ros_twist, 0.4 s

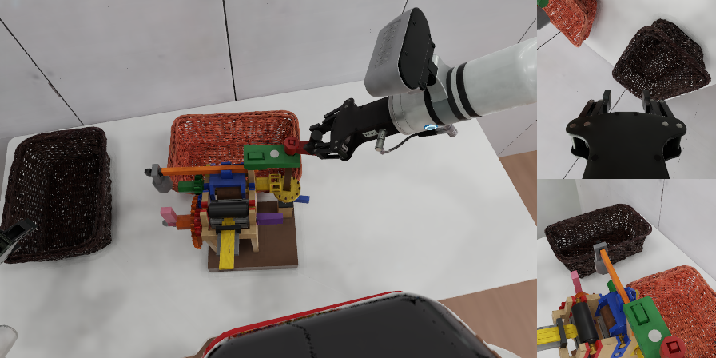R 386 -96 336, 34 58 -74, 86 -50 1, 27. L 353 368 267, 69 -17 -70, -33 79 -52, 41. Camera 112 38 792, 44 -10 -89, -21 -98 0

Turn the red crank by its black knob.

right_twist: {linear: {x: 0.000, y: 0.000, z: 0.000}, angular: {x: 0.00, y: 0.00, z: 0.00}}
right_gripper: {position: 0.005}
left_twist: {linear: {x: 0.000, y: 0.000, z: 0.000}, angular: {x: 0.00, y: 0.00, z: 0.00}}
left_gripper: {position: 0.042}
